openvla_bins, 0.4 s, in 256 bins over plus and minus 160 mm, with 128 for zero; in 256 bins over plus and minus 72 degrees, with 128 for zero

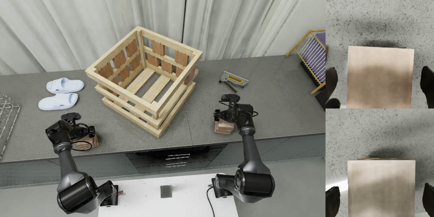R 323 46 865, 7 17 98, 99 9 -8, 90. L -394 126 856, -1 18 98, 99 -13 3, 91. Camera 882, -2 -51 -86

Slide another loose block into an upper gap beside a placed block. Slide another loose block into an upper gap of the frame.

129 129 137 128 128 128 230 128 129 137 127 128 128 230
